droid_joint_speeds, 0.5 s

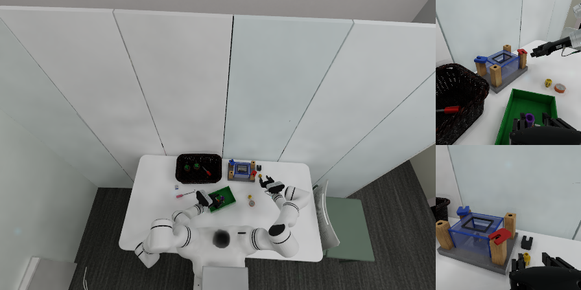R joints 55 90 -51 72 -42 -71 4, 433 -281 68, 83 26 -50, 30 -95 1, 33. L joints 11 -109 -45 -107 -27 30 198, 279 9 97, 52 -60 -61, -75 -66 0, 29. Camera -141 22 1462, 50 1 -86, 3 -100 1

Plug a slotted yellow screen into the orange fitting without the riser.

[-0.10, 0.10, 0.00, -0.26, -0.02, 0.08, 0.08, 0.45, 0.00, 0.01, 0.00, 0.00, 0.00, -0.01, -0.01, 0.54]
